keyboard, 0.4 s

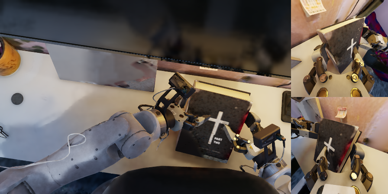R 263 877 116, -49 21 85, 87 18 46, 74. L 149 866 150, 78 52 35, 58 -39 -71, 75. Camera 1031, 0 98 21, 100 0 0

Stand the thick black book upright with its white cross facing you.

R> d4 r14 w20 i15 l3 x5 L> d2 r17 w15 i13 q2 l4 x5
